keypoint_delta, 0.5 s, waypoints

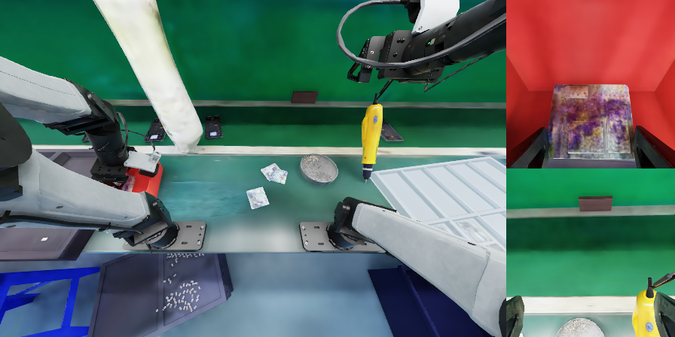R 272 121 363, -2 57 82, 100 2 1, 98. L -404 366 245, -41 91 -7, 21 2 -98, 65. Camera 425, 0 80 61, 100 0 0

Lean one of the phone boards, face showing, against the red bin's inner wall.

R500500500 L500501500504500487499500512
